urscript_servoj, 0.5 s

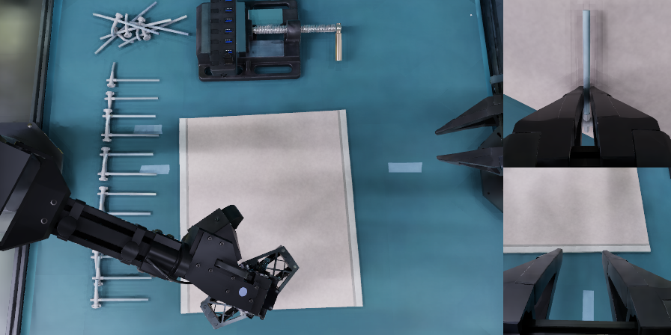R joints 2 -65 68 -3 32 3, 3 -245 199, 1 82 -57, 100 -1 0, 30. L joints -23 33 -7 0 65 -148, -186 32 21, 2 5 -100, 57 -82 -3, 2. Camera -159 4 784, 22 3 -97, 0 -100 -3
servoj([0.0266, -1.1287, 1.1805, -0.0514, 0.5542, 0.0509]) # right
rq_move(146) # right
servoj([-0.3961, 0.5739, -0.1194, -0.0034, 1.1384, -2.5777]) # left
rq_move(247) # left

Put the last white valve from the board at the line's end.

rq_move(147) # right
servoj([-0.5668, 0.2495, 0.1746, 0.0120, 1.1417, -1.8864]) # left
rq_move(255) # left
